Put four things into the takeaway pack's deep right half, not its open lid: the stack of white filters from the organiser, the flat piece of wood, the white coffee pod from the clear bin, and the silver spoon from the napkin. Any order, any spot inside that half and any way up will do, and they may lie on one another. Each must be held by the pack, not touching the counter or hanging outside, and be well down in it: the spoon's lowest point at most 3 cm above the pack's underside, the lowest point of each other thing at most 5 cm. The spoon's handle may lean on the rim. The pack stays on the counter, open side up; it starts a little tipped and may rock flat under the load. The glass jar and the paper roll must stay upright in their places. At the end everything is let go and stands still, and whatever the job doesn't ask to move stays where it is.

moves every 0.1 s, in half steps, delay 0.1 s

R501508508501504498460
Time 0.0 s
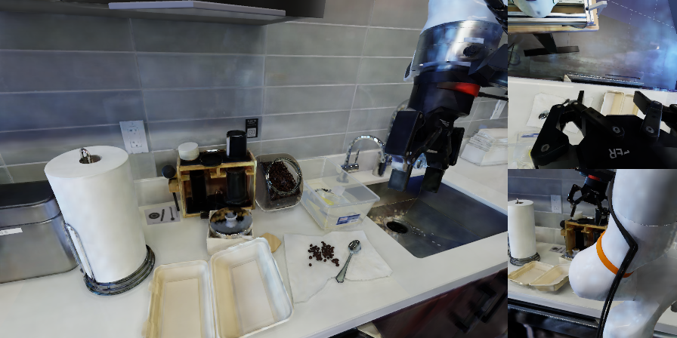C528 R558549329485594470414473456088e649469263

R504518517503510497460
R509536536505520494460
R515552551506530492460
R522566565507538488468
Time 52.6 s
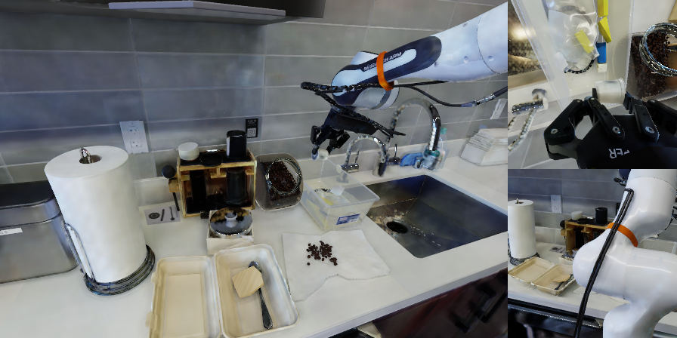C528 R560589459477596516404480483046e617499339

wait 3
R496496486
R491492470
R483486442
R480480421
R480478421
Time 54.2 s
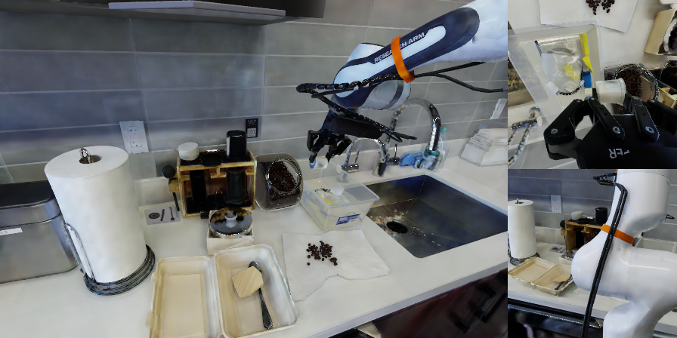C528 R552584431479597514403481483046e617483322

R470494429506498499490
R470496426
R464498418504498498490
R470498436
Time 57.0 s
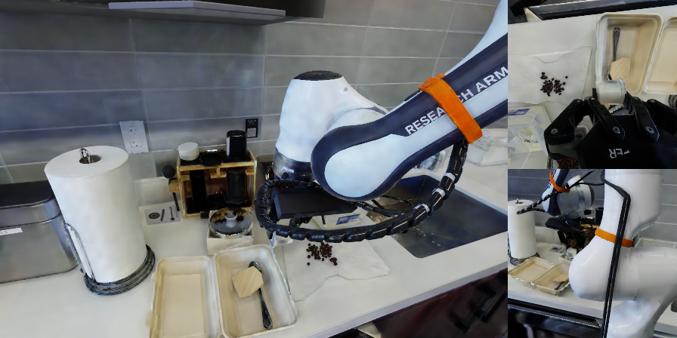C528 R516597359493599512403496477046e609475300

R448528444498498496490
R445534444
R439542439497498495490
R446534455
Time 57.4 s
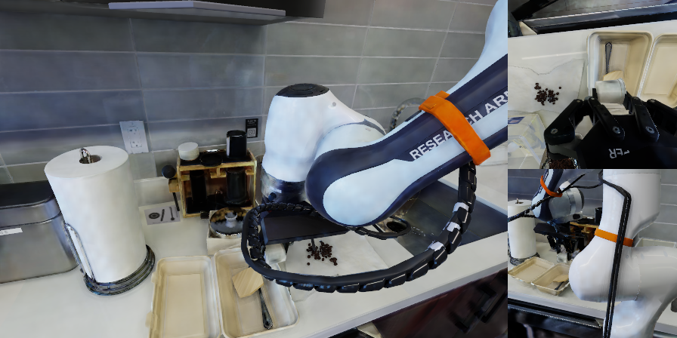C528 R511601350495599512403498476046e606476299

R447546461
R448558465
R456550474
R455562476
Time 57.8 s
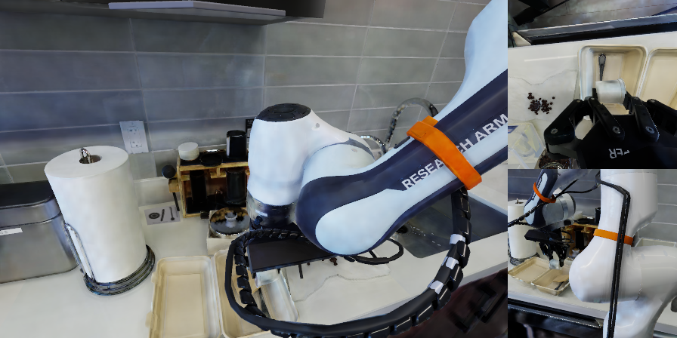C528 R508608342498599511403501476046e601478301

R454568483497498503490
R456558490
R460560495
R462554502
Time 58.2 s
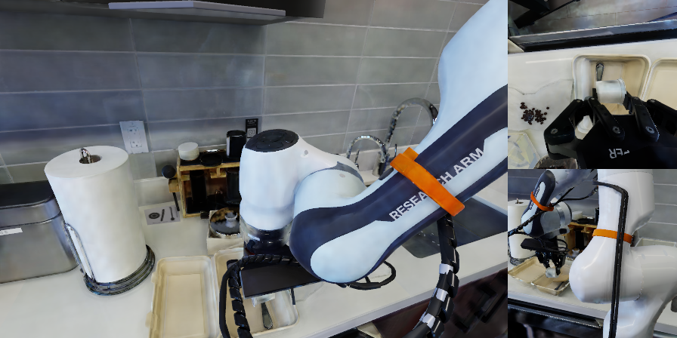C528 R506616339500599510403503476046e597482303

R463550504501500506490
R466544503501500506490
R466538503499498507490
R466532503499498507490
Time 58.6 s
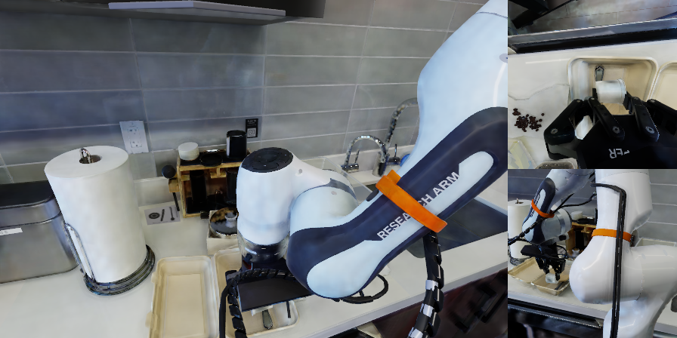C528 R506623339501599510403503476046e593485305

R468528505499498507490
R469526503501500506490
R467526502501500506490
R467526502499500507490
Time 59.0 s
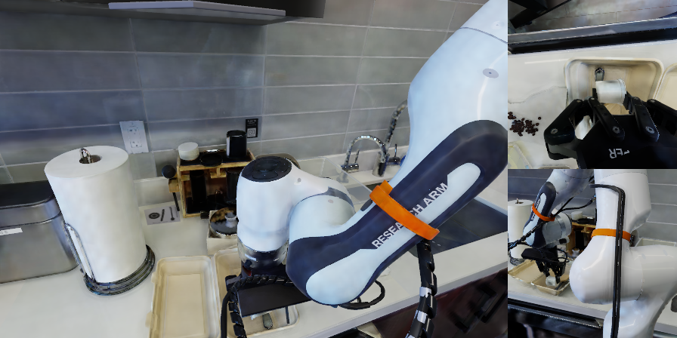C528 R505626339500599510403503476046e591487306

R467520502499498507516
R469514503499498507516
R471510504501498506516
R471506504501498506510
